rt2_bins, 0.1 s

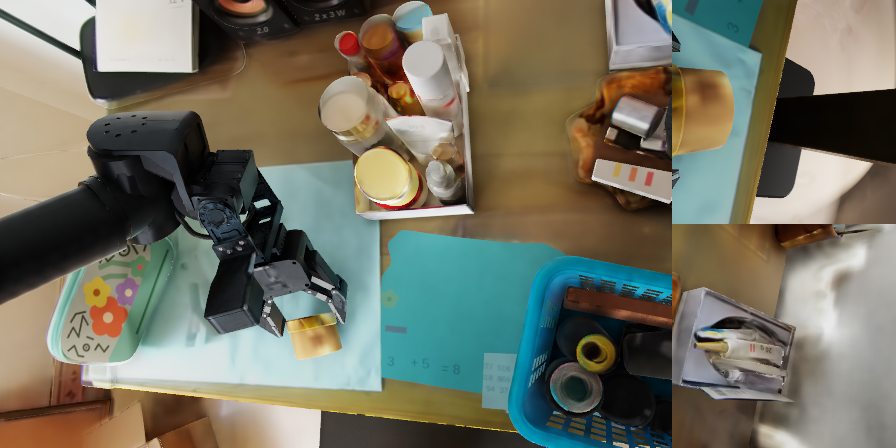R 468 -331 163, 80 23 -56, 28 -96 0, 107. L 240 89 30, -67 -18 -72, -26 97 0, 77. Camera 290 -186 691, 10 35 -93, 4 -94 -35

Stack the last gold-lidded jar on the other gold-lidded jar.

0 128 128 128 128 128 128 0 127 128 128 128 128 128 165
